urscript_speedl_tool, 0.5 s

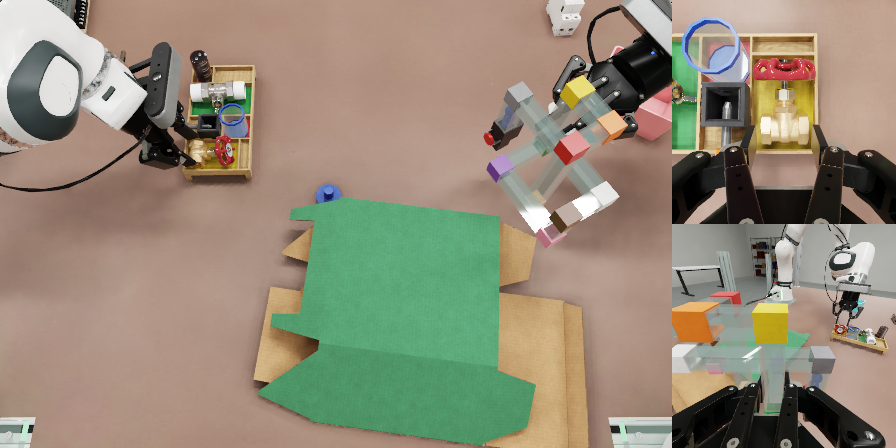R 300 633 413, -80 44 -42, -47 -1 88, 24. L -236 777 469, 42 91 1, 3 0 -100, 49. Camera 834, 1 92 40, 100 -1 0

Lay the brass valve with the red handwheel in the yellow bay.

speedl(in_tool([0.000, 0.000, 0.000, 0.00, 0.00, 0.00]), a=5) # right
rq_move(255) # right
speedl(in_tool([0.000, 0.001, 0.000, 0.00, 0.00, 0.00]), a=5) # left
rq_move(115) # left
